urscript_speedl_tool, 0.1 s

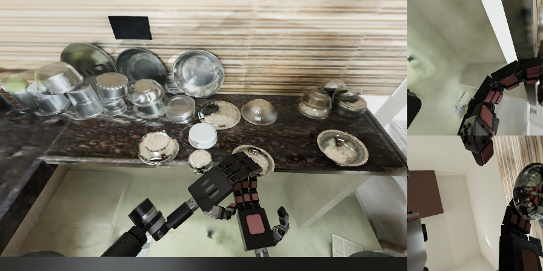R 232 667 274, 69 -36 63, -73 -42 55, 116, tips -34 85 168, 66 204 221, 64 232 197, 61 253 166. L 122 735 333, 94 17 -30, -29 -4 -95, 118, tips -33 -91 164, 67 -217 209, 55 -243 185, 55 -259 150. Base. Camera 685, 0 75 66, 100 1 0

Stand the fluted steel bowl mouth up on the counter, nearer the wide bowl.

speedl(in_tool([0.023, -0.008, -0.018, -0.08, -0.07, -0.12]), a=5) # right
rq_move(3) # right
set_thumb([0.000, 0.000, 0.000]) # right
set_index([0.000, 0.000, 0.000]) # right
set_middle([0.000, 0.000, 0.000]) # right
set_ring([0.000, 0.000, 0.000]) # right
speedl(in_tool([0.000, 0.000, 0.000, 0.00, 0.00, 0.00]), a=5) # left
rq_move(10) # left
set_thumb([0.000, 0.000, 0.000]) # left
set_index([0.000, 0.000, 0.000]) # left
set_middle([0.000, 0.000, 0.000]) # left
set_ring([0.013, -0.005, 0.001]) # left
set_base([0.000, 0.000, 0.00])
